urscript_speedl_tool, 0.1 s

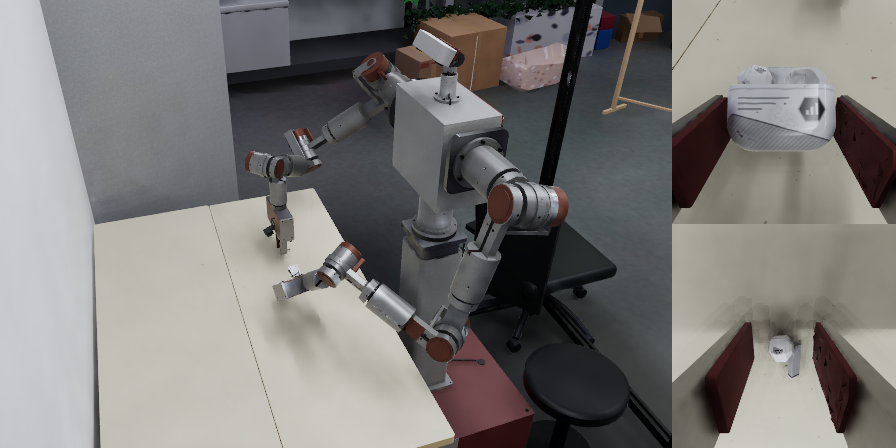R -177 1265 1715, 0 100 0, -37 0 93, 31. L -132 1217 1457, -38 65 65, 86 -1 51, 53. Camera 1290, 0 56 83, 100 0 0

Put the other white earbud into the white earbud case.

speedl(in_tool([-0.001, -0.003, 0.003, 0.00, 0.00, 0.00]), a=5) # right
rq_move(159) # right
speedl(in_tool([0.000, 0.000, 0.000, 0.00, 0.00, 0.00]), a=5) # left
rq_move(216) # left
